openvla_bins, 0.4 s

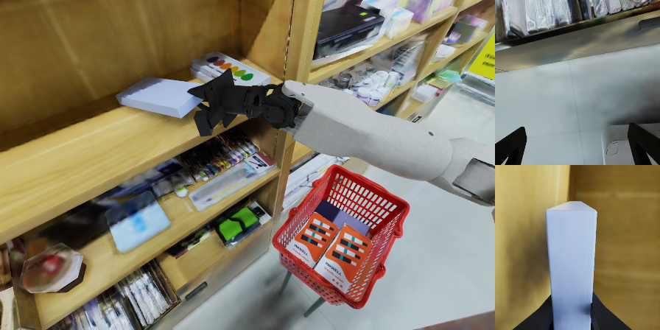R -118 -155 548, -88 -20 44, -17 -72 -68, 22. L -294 619 683, -33 28 90, 86 -30 41, 83. Base. Head -34 50. Camera 373, 0 -64 -77

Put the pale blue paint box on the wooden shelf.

127 133 133 129 128 127 104 128 128 128 128 128 128 234 128 128 128 128 128
